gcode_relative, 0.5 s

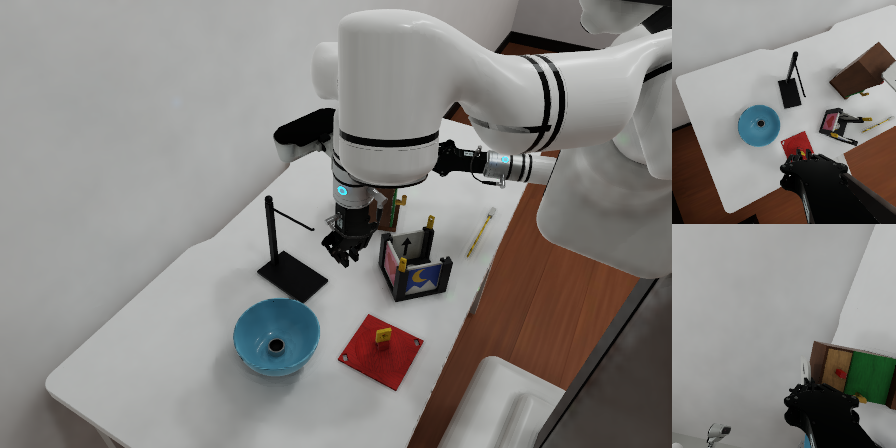R 344 -144 199, 92 38 2, 10 -19 -98, 5. L 307 213 232, 7 -9 -99, -37 -93 6, 14. Camera 53 686 799, 37 -63 -68, -85 -52 1

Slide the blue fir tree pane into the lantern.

T1 G91 G1 X-27.1 Y64.4 Z12.9 A-44.7 B-18.0 C19.7 S0.0
T2 G91 G1 X5.7 Y-120.0 Z54.9 A3.6 B6.3 C36.2 S23.9
